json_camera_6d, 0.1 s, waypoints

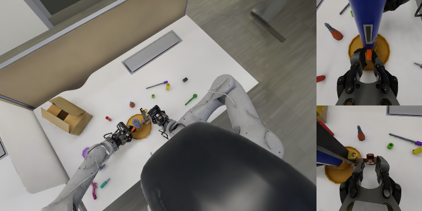R -35 43 956, -62 -43 65, 70 -68 22, 34. L -154 150 943, 63 -44 64, 70 68 -22, 12. Camera 1007, 0 -30 -95
{"right": {"position": [-0.035, 0.043, 0.956], "rotation": [-0.346, -0.597, -0.724, 0.702, -0.677, 0.223], "gripper": 0.034}, "left": {"position": [-0.154, 0.150, 0.943], "rotation": [0.344, -0.587, -0.733, 0.698, 0.682, -0.218], "gripper": 0.012}}

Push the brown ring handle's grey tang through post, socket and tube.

{"right": {"position": [-0.026, 0.047, 0.946], "rotation": [-0.354, -0.598, -0.719, 0.706, -0.675, 0.213], "gripper": 0.035}, "left": {"position": [-0.154, 0.149, 0.943], "rotation": [0.343, -0.588, -0.732, 0.700, 0.680, -0.219], "gripper": 0.000}}
